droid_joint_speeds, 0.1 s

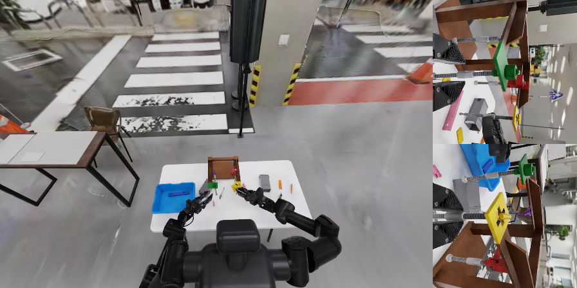R joints -37 -59 75 -100 -52 -13 5, 484 -87 196, 60 75 -27, 78 -62 0, 13. L joints 13 29 -9 -107 20 -1 -29, 457 116 204, 70 -70 -13, -71 -70 0, 23. Camera -84 47 1376, 65 1 -76, -2 -100 -3

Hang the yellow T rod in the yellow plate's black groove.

[-0.21, 0.17, -0.01, 0.58, 0.03, -0.15, 0.98, 1.00, 0.00, 0.00, 0.00, 0.00, 0.00, 0.00, 0.00, 0.77]
